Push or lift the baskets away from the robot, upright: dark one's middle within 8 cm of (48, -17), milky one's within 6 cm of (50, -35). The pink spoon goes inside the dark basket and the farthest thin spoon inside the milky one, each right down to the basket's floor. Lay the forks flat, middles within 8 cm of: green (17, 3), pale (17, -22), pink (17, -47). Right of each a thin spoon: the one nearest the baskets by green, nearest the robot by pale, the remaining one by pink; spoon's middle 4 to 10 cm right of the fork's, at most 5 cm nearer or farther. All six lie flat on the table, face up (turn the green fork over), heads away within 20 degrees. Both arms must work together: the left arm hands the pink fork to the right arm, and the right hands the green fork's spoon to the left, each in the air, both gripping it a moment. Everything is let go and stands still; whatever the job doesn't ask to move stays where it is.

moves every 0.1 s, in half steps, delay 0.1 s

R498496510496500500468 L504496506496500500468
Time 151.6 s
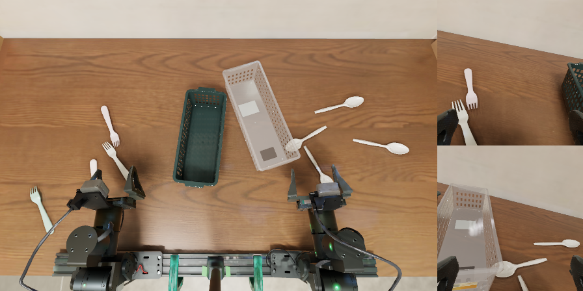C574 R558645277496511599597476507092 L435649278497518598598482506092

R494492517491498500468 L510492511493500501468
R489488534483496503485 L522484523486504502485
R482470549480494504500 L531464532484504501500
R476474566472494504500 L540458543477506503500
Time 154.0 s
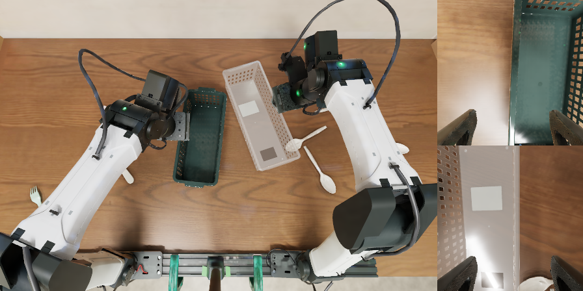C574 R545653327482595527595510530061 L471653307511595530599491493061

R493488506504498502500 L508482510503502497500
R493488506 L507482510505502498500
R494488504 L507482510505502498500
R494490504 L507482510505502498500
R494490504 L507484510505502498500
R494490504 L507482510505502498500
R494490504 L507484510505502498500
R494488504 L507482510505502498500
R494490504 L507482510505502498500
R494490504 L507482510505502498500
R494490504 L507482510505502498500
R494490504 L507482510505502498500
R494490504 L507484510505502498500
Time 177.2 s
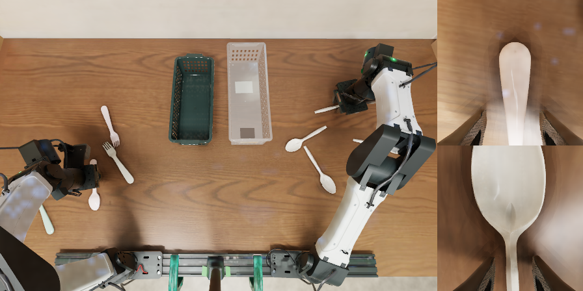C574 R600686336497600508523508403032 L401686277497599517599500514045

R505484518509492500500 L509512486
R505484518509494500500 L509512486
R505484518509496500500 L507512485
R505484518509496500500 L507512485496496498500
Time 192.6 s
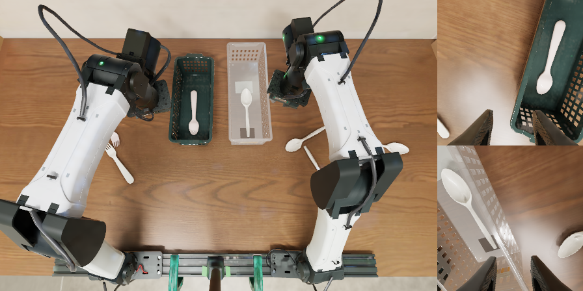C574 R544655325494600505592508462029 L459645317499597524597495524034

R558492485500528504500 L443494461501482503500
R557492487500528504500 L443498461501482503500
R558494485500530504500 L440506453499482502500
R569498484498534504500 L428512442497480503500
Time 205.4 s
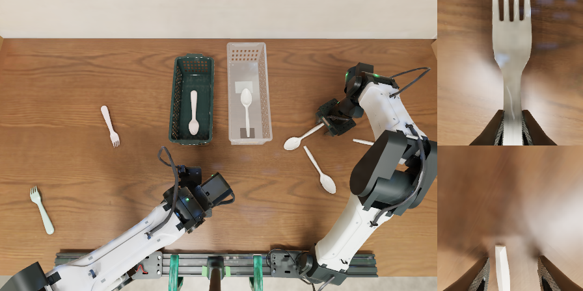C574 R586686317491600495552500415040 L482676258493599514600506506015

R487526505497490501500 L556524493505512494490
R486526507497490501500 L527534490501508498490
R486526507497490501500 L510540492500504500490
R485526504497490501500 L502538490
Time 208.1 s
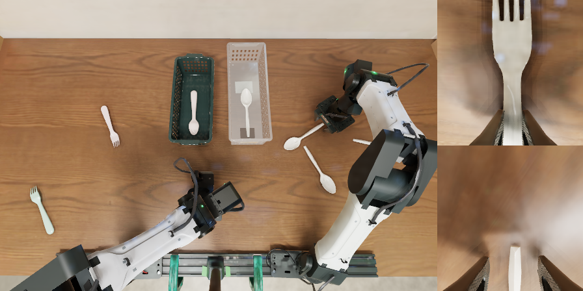C574 R585686319492600497554502416040 L489686256498599516600502500015

L505498498
L505498498
L504498500
L504498500
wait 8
R488516483495500497500 L501498503500498500536
R474530466488502497500 L501498503500498500536
R475530464486502496500 L501498503500498500524
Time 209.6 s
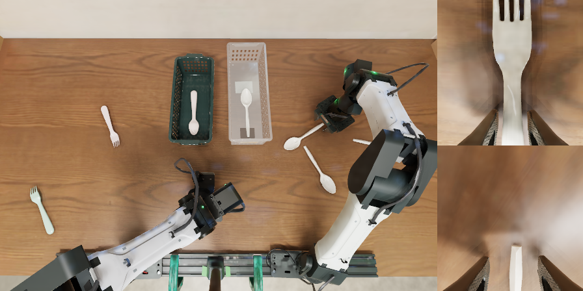C574 R584686320492600497555502416040 L489686256499599516600502500038

R480524467487504499500
R485524471488504501500 L505476504501500498500
R485524471490504502500 L510454507502500496500
R489518475490504502500 L514426509503500493500
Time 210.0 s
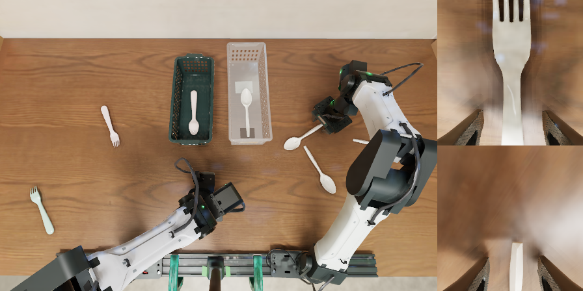C574 R583686319494600497555500417040 L490685256498599516600502500050

R494514480488504503500 L515408511507500490500
R497512483489504504500 L513412510507500490500
R499512488492504503500 L509418509506498492500
R498512490495504502500 L505426504
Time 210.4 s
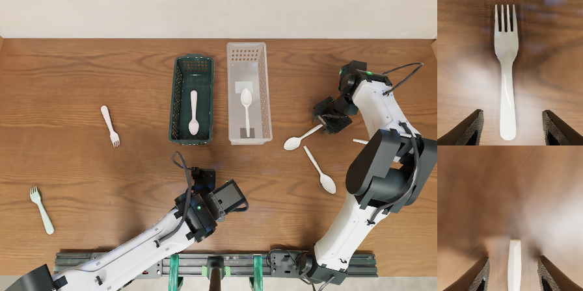C574 R583686318494600495555499417040 L491672257500599517600500500050

R498512490495504502500 L503432503
R498512490495504502500 L503444503
R498512490495504502500 L503454503
R498512490496504500500 L501460503
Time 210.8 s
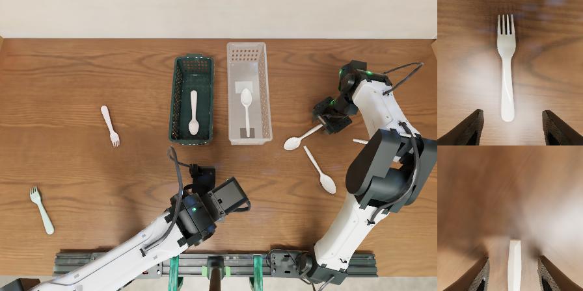C574 R583686318494600495555499417040 L491663257501598517600499500050

R498512490495504502500 L501462503
R498512490495504502500 L501468503
R499510493 L499482502501500498500
R499510493 L496496500
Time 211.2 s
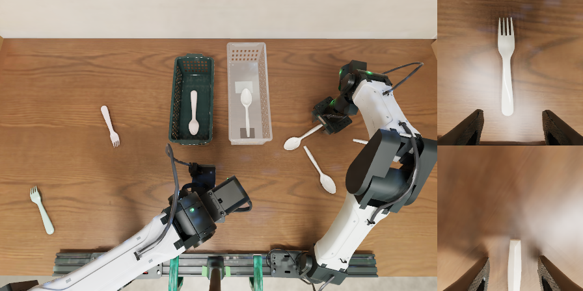C574 R583686318494600494555499417040 L491660257501598518600499500050

R500510496497504501500 L494502499499500502500
R499508497 L490508498497500505500
R500508496 L488510497497500505500
R500508496 L490510498497500505500
R501508498 L488510497497500505500
R501508498 L489510495497500505500
R502508496 L488510497497500505500
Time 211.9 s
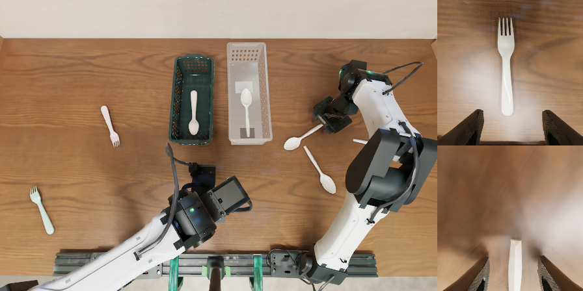C574 R583686319493600494555499417041 L491660257501598518600499500050

R500508496 L488510497497500505500
R500508496 L488510497497500505500
R501508494 L488510497497500505500
R501508494 L489510495497500505500
R501508494 L491510496497500505500
R501508494 L491510496
R501508494 L490510498
R501508494 L490510498
R501508494 L491510496
R501508494499504502460 L491510496
R501508494499502502460 L490510498
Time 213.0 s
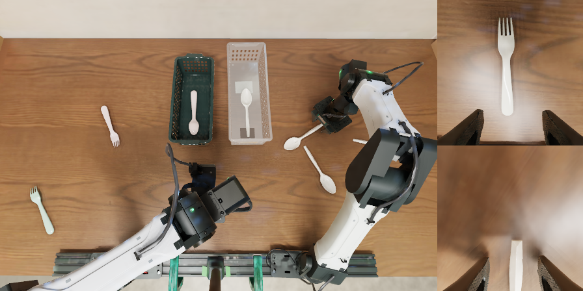C574 R583686319493600494555499416028 L491660257501598518600499500050

R502506492498502499484 L491510496
R502506492498502499491 L491510496
R502506492498502499491 L490510498
R502506492498502499491 L490510498
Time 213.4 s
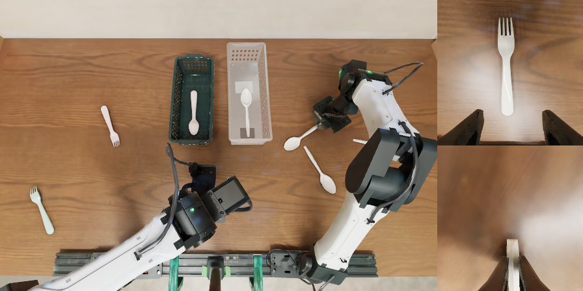C574 R582686319492600495554500416010 L491660257501598518600499500050

R503464497501500498491 L491510496
R506424501503500497491 L491510496
R506392507508500497491 L490510498
R510372520516500494491 L490510498
R508400517515500496491 L490510498
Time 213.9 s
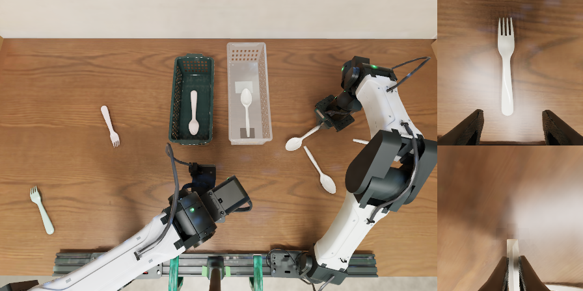C574 R582680317491599490554496416010 L491660257501598518600499500050

R508430517515500496491 L491510496
R505458509511500496491 L491510496
R503470503508500497491 L492508498
R504476502506500496491 L492506498
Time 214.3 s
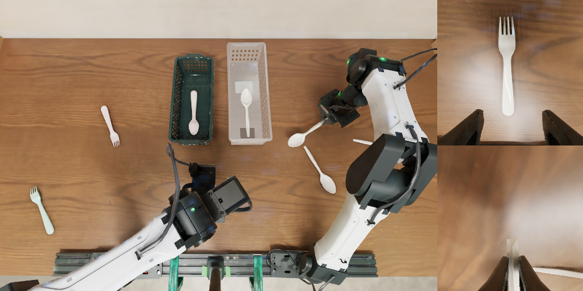C574 R582675318491599491554498416010 L491660257501599517600499500050

R504478500505500498491 L492506498
R504476500505500498491 L495506497
R504476500506500496491 L495506497
R504476502506500496491 L494506499
R504476500505500498491 L494506499
R504476500 L495506497
R504476500505500498491 L495506497
R504478502506500496491 L494506499
R504476502506500496491 L494506499
R504476500505500498491 L494506499
R505476498 L495506497
R504476500506500496491 L495506497
R504478502506500496491 L494504499
R504476500505500498491 L494504499
R505476498 L496504500
R504476500505500498491 L496504498
R504476502506500496491 L496504498
R504476502506500496491 L496502498
R504476502505500498491 L496504500
R504476500505500498491 L496502500
R504478502506500496491 L496502500
R504476502506500496491 L496504498
R504476500 L496502498
R503468497510504498491 L501500503502496496507
R502458496516506499491 L506498507502494490507
R500440496526512501491 L511492510504488482500
R500416500536516503491 L520484514506484472500
R496400498545520503491 L525476518510478463500
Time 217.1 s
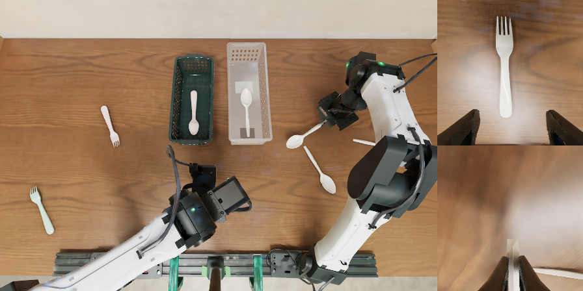C574 R581675317490599496552501415010 L492661257504598518600496501056

R496396494548524505491 L528474522510474459500
R490400484548526507491 L529474522511470457500
R484404482547526508491 L530474525509470456500
R474412475546526510491 L531472528509470456500
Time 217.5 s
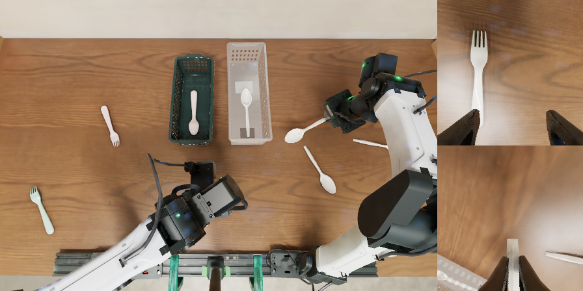C574 R580663317490597521543523413010 L498659261522594527596474511056

R468418470546526510491 L531470528509470456500
R458430463544526509491 L531470528509468456500
R450438459544526509491 L529470527509468456500
R448452454544526509491 L527470528511468457500
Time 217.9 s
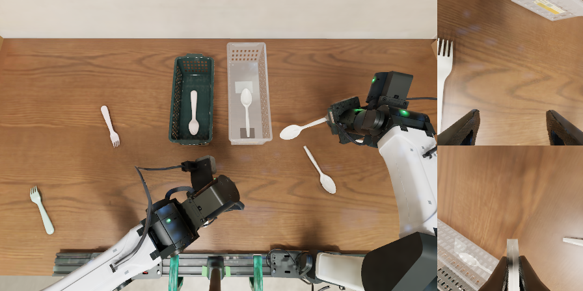C574 R576654313491589545530546416010 L505655266539584537585451521056

R452462451543528507491 L526470530513468458500
R455472449542530509491 L526470530513468458500
R457476449542532509491 L528472526513468458500
R462480449542532509491 L528476524510470459500
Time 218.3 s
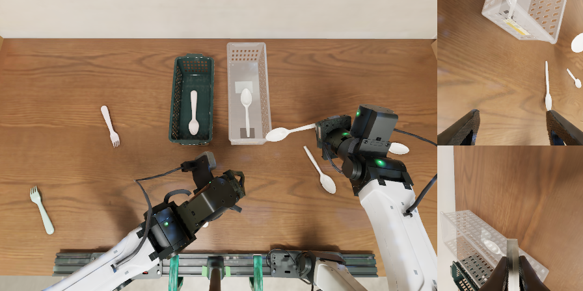C574 R566650307493574567520567428010 L511652272552569550566430527056

R466480449542534509491 L526482525510470460500
R470480451542536509491 L527496528506468463500
R474480451544538509491 L527510528504468469500
R480482453544538509491 L525510527504468467500
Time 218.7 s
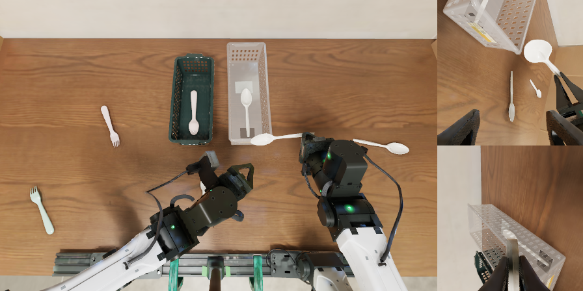C574 R556649299498556583509582444010 L518648276559552562544415529056

R486484454542540509491 L522502528507470466500
R504486467530534507491 L510502520504476478500
R512484470528534506491 L507500519503478479500
R511478472531532505491 L509490518506480477500
